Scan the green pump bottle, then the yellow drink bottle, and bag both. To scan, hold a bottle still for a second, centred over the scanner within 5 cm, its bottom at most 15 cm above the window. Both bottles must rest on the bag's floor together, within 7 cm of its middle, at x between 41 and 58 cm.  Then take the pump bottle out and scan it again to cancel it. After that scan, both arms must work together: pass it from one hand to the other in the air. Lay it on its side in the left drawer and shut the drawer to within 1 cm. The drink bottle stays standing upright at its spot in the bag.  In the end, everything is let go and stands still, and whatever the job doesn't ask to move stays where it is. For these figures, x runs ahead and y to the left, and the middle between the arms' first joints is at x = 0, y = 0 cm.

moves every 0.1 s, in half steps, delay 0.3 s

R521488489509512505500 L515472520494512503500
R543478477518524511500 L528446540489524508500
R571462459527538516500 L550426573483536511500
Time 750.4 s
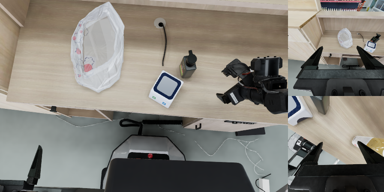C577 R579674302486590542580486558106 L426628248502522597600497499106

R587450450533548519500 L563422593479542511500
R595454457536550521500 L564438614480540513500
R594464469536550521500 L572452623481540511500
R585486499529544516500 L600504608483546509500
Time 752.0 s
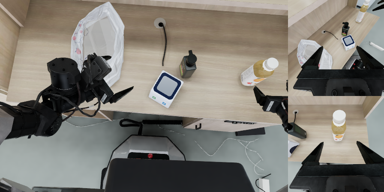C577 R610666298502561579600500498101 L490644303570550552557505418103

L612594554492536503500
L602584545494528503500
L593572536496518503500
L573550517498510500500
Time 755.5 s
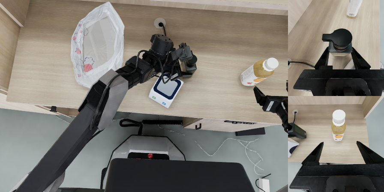C577 R610666298502561579600500497101 L547688325582555518521500402060

hold
L498482500
L498464500
L498424500
L500390498
L495362491
L490352485503500495490
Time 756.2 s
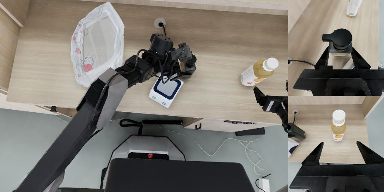C577 R610666298502561579600500497101 L546686324581557517521499402060

L471388470501498496490
L459424458502496498490
L444466440500494500490
L439484433498494500490
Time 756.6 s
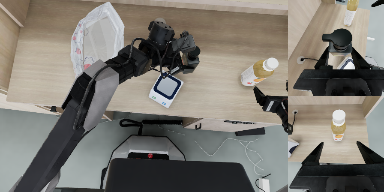C577 R610666298502561579600500497101 L544667323581556518522499402060

L434488427498494500490
L433484431500494500490
L447482447
L460486462502496498490
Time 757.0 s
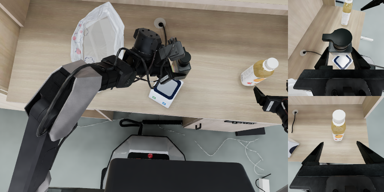C577 R610666298502561579600500497101 L533658312580556522526500404060

L479492483
L493494493
L502492502
L503492504
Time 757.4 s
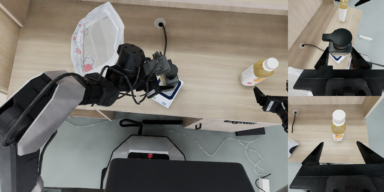C577 R610666298502561579600500497101 L524656302580556524529500404060

L501492504
L501492504
L501494504
L502496502
hold
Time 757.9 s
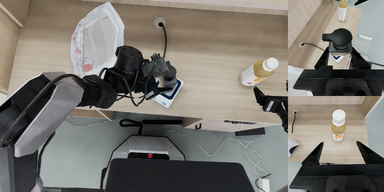C577 R610666298502561579600500497101 L523656302579556524529500404060

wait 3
R501518522502500500500
R501536544504500499500
R499554559502500502494
R499560561502498502494
R500560563504498501493
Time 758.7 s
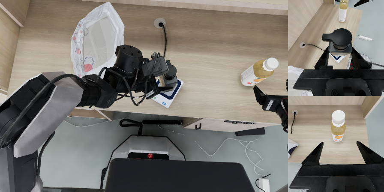C577 R611667300503560580600499497101 L523656302580555525530500404060

R499560561
R497550549
R498538539502500500500
R499520522502500500460
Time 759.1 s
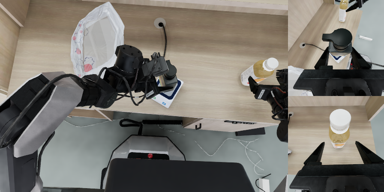C577 R611677311502557582600500497093 L523656302580555525530500404060

R499510508500498500460
R501500504500500500460
R501496504502500500460
R499496504502500500460
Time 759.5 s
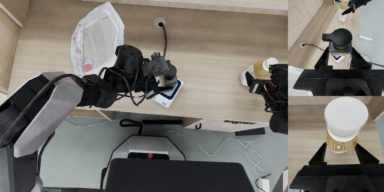C577 R611683317502557582600500497070 L523656302580555525530500404060

R499496504502500500460
R499498504
R501498504
hold
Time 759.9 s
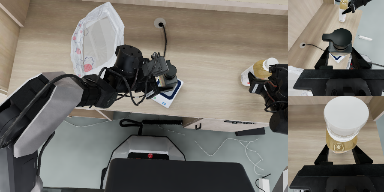C577 R611683317502557582600500497060 L523656302580555525530500404060

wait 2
R500484502 L466500515
R500470500 L434500532500496500490
R499438496 L388500560500490502490
R500402498 L369496569502490502490
R486358502510496498490 L356496575500488502490
R472332502514492498490 L356498575500488502490
R425360497516480498490 L358496575500488502490
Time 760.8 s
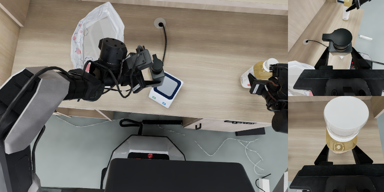C577 R610681315502562579600501497060 L510656309580554525530499405060

R384396496516470498490 L358496575502488500490
R356444486510464500490 L360498574500488500490
R353472476504464501490 L358504575498488502490
R351478477504464499490 L365518571500490502490
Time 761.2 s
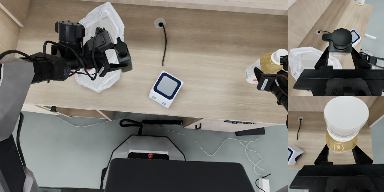C577 R601660314496560580600501504060 L484655322578554530536499407060

R349476479506464501490 L373532566500492502490
R347474479507464503490 L417578541498498500490
R348474483507464503490 L457614521498504500490
R348476483507464503490 L490620500496508499490
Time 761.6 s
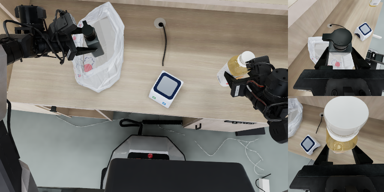C577 R573657309478560577596501527060 L458656336577554535541501409060

R350480483505464503490 L497606496494506499490
R368482484505468503490 L500568498
R387482487505474503490 L500546502
R418484492504482501490 L500534500
